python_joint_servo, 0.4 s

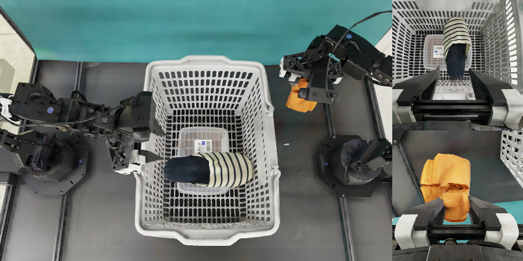R joints -43 -18 23 0 83 -126, 186 -270 214, 3 2 -100, 12 99 2, 27. L joints -8 -24 17 5 57 -9, -35 105 325, -1 -65 -76, -100 0 1, 50. Camera -239 21 953, 35 0 -94, 1 -100 0
right.servo_j([-0.746, -0.307, 0.393, -0.006, 1.451, -2.197])
right.gripper.move(0.027)
left.servo_j([-0.142, -0.419, 0.299, 0.095, 0.989, -0.164])
left.gripper.move(0.050)

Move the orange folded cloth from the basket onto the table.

right.servo_j([-0.757, -0.231, 0.551, -0.004, 1.267, -2.304])
right.gripper.move(0.000)
left.servo_j([-0.204, -0.235, 0.084, 0.110, 1.177, -0.220])
